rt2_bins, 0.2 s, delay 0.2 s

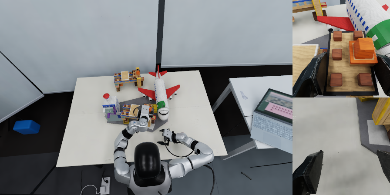R 241 -94 75, 28 82 -50, 95 -33 0, 78. L 395 -21 204, 84 -23 -49, -26 -96 -1, 63. Camera -83 6 1153, 52 -3 -85, -9 -100 -2

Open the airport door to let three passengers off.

0 128 128 128 128 128 128 0 128 128 126 128 128 128 93
